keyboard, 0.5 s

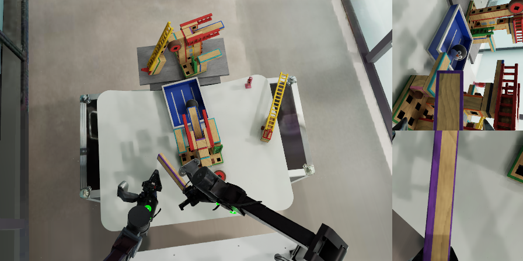R -25 1040 104, -54 84 12, 74 40 54, 16. L -133 1028 149, 15 39 91, 27 -90 34, 54. Camera 1200, 0 96 29, 100 0 0

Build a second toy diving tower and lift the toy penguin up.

R> d1 w2 x16
